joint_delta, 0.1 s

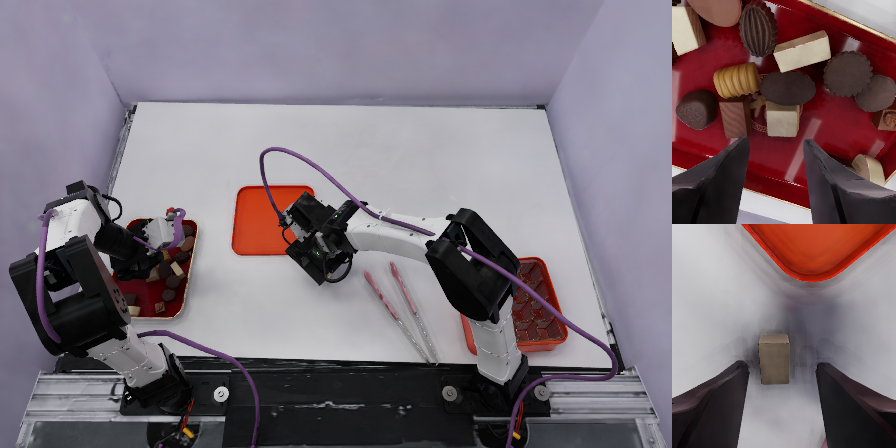R joints 51 115 80 -34 2 3, 261 21 22, 24 26 -93, 75 -66 1, 48. L joints 27 92 59 -56 22 97, 257 403 50, 18 -32 -93, -94 -34 -6, 39. Camera -186 -1 951, 52 0 -86, -1 -100 0

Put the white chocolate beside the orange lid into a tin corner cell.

R499501498504493497501 L500500500500500500499
